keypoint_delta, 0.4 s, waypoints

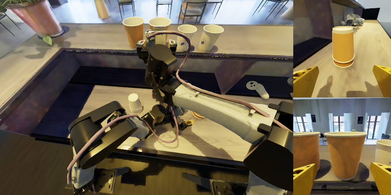R 34 220 411, 12 -14 98, 99 -2 -12, 93. L 182 479 217, 95 12 30, 30 -1 -95, 94. Camera 567, -3 84 55, 100 4 0

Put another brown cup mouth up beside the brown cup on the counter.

R501481468499492501507497497 L500500500501500496499500504
